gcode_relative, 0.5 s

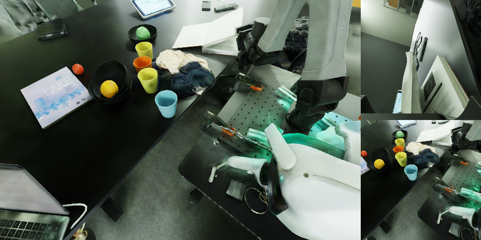R 370 -325 90, 53 -84 -12, -34 -8 -94, 46. Camera 121 392 464, 36 -40 -85, -78 -63 -4

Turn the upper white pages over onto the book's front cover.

G91 G1 X0.1 Y-0.1 Z-0.3 A0.1 B0.0 C0.0 S45.8
